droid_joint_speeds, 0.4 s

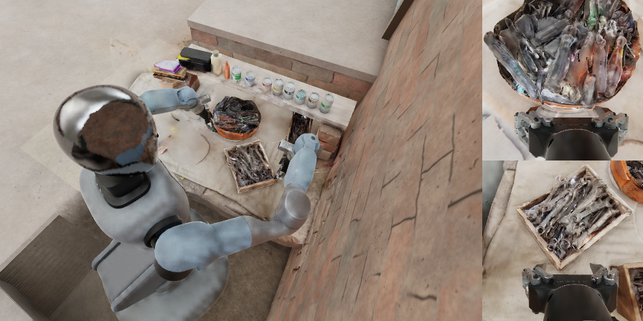R joints 12 77 -56 45 4 5 -73, 568 -16 95, -15 27 -95, 84 54 2, 87. L joints 31 -32 13 -67 -41 38 25, 523 462 11, 39 -15 -91, -38 -92 -1, 104. Camera 36 -417 1273, 31 41 -86, 79 -61 0

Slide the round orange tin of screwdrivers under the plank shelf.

[0.00, 0.00, 0.00, 0.00, 0.00, 0.00, 0.00, 0.17, -0.28, -0.15, 0.21, 0.16, -0.07, 0.00, -0.09, 0.00]
